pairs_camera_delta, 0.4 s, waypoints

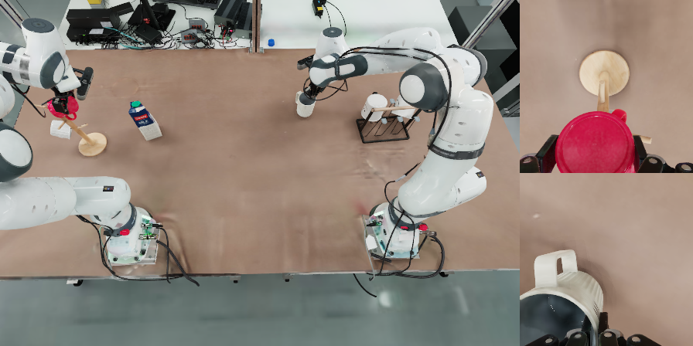R 254 -358 1296, -2 41 91, 85 -47 23, 5. L -717 -255 1026, -36 40 84, 1 90 -43, 66. Camera 1127, 1 -41 -91

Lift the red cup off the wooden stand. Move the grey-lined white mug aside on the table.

R: position x=-78 y=+35 z=-77 rotation rx=+0.3 ry=-2.1 rz=-5.1 grip=-5 | L: position x=+99 y=-29 z=-50 rotation rx=+0.7 ry=-0.8 rz=-21.9 grip=-40
